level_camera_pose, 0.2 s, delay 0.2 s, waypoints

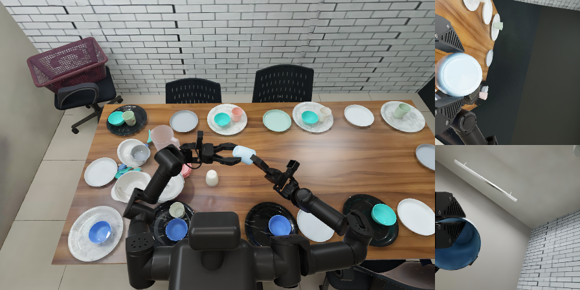R 150 921 529, -73 -58 35, -35 76 54, 6. L 89 922 552, 100 7 2, 3 -22 -97, 66. Camera 1273, -1 84 55, 100 1 0
R537730382427442535465576554006 L522731388600507502503478403066

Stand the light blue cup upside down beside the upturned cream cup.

R537730382427442535465577554000 L522731388600506502503478402045
